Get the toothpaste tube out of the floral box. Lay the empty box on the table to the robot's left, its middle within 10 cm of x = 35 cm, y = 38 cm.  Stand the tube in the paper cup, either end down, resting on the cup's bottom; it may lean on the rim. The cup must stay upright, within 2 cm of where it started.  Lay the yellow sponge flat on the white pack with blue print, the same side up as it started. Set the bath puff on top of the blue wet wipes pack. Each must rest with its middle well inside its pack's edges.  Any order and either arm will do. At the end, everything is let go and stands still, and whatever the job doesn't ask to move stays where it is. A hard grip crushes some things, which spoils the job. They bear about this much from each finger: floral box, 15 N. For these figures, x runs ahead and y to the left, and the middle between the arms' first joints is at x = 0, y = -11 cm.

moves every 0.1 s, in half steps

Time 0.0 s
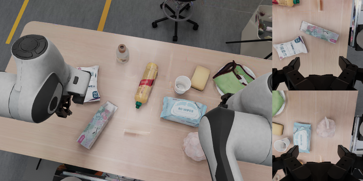C569 R567675287499600501484501401085e548590170 L447677308499600497481497402085e424590195

R506528491500496500460 L504516497500490500500
R512556479500494500460 L507534497500480500500
R519582470500490498460 L511550494500470500500
R519572470500492498473 L511548492500476500500
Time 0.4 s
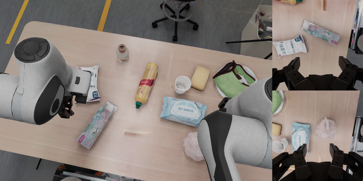C569 R568681286498600501486501401047e548590170 L447680308499600498489498401085e425590195

R524576467500490498489 L510554490498476500500
R528578466500490498500 L513556492498472498500
R532588464499488496500 L513562492498466498500
R527570469499490496500 L511552494498474498500
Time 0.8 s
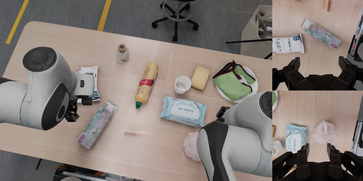C569 R570691282498600501489501401040e548590170 L449686307499600499502499400085e426589195

R524574467497488496500 L511556494498474498500
R525578469497488496500 L513558495498472498500
R528590466497486496500 L515564493498466498500
R525576473498488498500 L511554494498474498500
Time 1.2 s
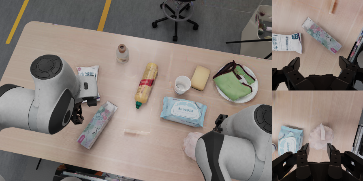C569 R573701278499600501494501400040e549589171 L450692306499600500515500401085e428589196

R524584475496492499500 L511556494496474499500
R523590480496494499500 L511558494497470496500
R523602480495494497500 L513564494497466496500
R519584482496496499500 L511554494498474498500
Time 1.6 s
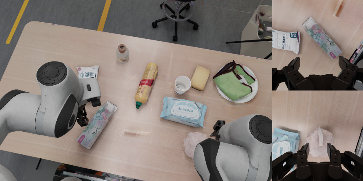C569 R574711275499600502496502400040e550587175 L451698305499600500529500404085e429588198

R515558485494496499500 L513566492496468499500
R513532492494496499500 L515576491496460499500
R513516495 L519590490498452498500
R514510497 L518600487496450499500
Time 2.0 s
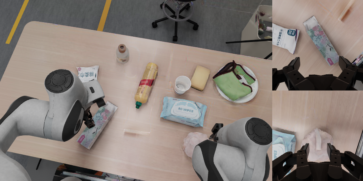C569 R575716274499600501497501400040e551586180 L454707304499600501546501411085e432586203

R514510497 L518600487496448499500
R512510498 L516596487496446499500
R508510499 L514590489496446499500
R504508501 L514584489495446497500
